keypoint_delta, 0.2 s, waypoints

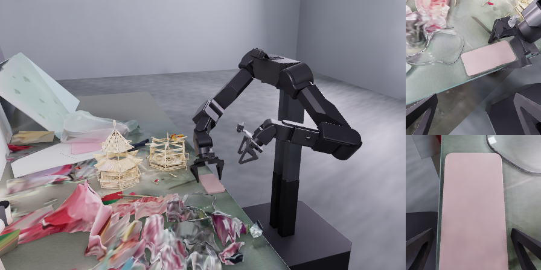R 27 778 1566, 16 83 -54, -96 -1 -29, 99. L 156 635 1485, -67 74 3, 5 0 100, 99. Camera 791, 0 34 94, 100 0 0

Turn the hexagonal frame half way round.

R499489502504500501495499500 L500500500500500505500500496
